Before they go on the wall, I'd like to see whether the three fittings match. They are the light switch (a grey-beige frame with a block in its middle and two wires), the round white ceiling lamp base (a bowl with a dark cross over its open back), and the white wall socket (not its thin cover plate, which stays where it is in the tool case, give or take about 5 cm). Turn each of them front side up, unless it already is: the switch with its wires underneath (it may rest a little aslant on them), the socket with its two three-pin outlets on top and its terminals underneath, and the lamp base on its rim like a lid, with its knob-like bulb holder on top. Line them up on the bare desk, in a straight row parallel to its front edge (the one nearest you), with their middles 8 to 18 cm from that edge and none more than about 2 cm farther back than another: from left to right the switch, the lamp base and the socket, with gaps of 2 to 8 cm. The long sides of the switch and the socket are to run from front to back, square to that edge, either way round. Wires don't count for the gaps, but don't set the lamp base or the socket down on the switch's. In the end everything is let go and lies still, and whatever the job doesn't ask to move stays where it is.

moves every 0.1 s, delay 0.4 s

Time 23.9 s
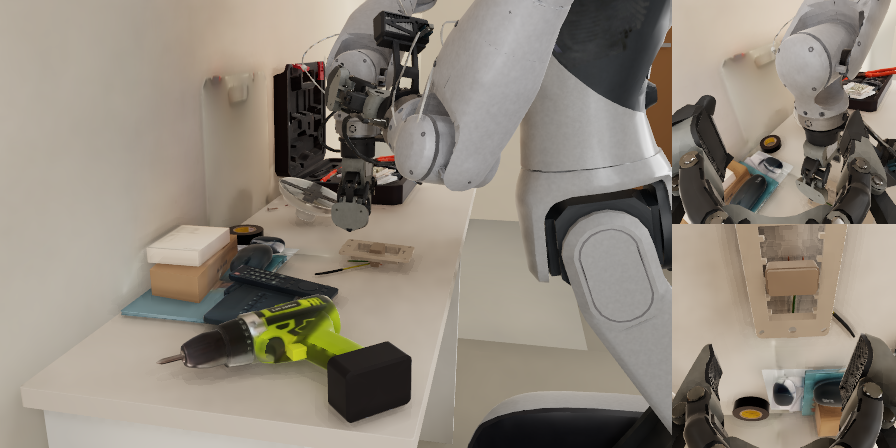C516 R508582528498600495473495404098e537476593 L508520500465479591591518539091e559464416

R501496534495506507495
R501496534494507507492
R500495536493507509493
R500497534494507507495
R501497533494507507492
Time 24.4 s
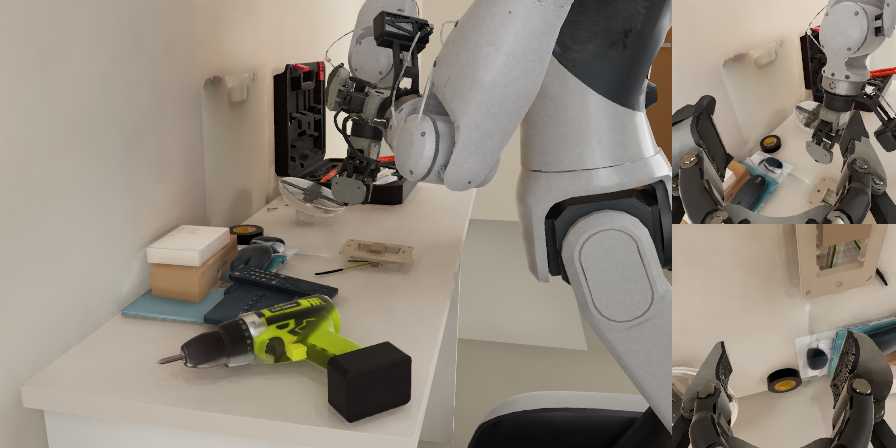C516 R507578542483597484465479409084e537467612 L508520500465479591591518539091e559464416

R500496536493507509493
R501497533494506507495
R501497534494507507492
R500495536493508509492
R502497534494507507495e525508535
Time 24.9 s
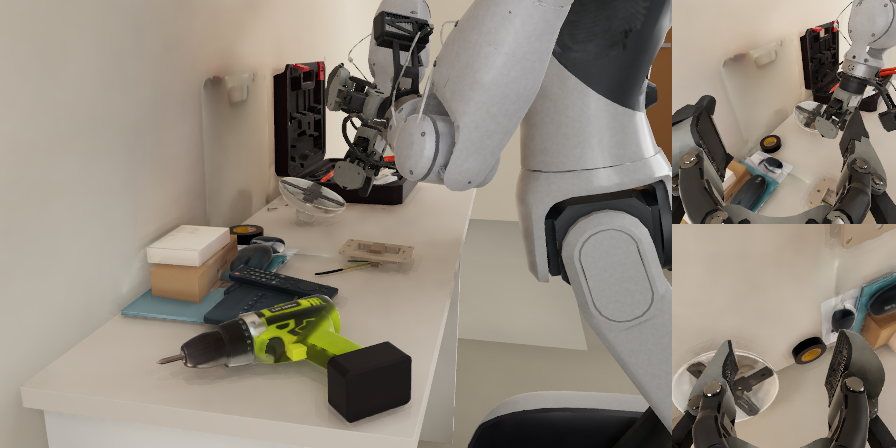C516 R507575559465590475459461417072e543466633 L508520500465479591591518539091e559464416

R501497533494507507492e528509534
R500497536492508509493
R502499533494508507495
R503499534494508506492
R501496535492507509492
